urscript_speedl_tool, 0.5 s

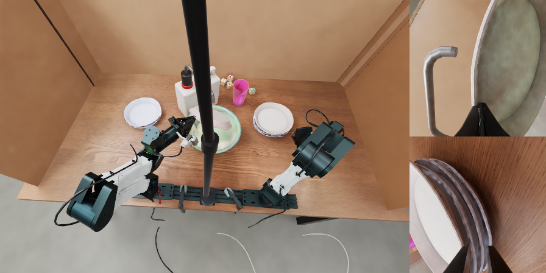R 450 805 468, -17 73 67, 16 69 -71, 16. L -40 632 442, 77 -12 63, 19 98 -4, 2. Camera 878, 1 87 49, 100 -1 0

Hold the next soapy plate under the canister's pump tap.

speedl(in_tool([-0.040, -0.024, 0.027, -0.01, -0.10, -0.10]), a=5) # right
rq_move(211) # right
speedl(in_tool([-0.141, -0.100, -0.132, 0.05, -0.25, -0.55]), a=5) # left
rq_move(255) # left
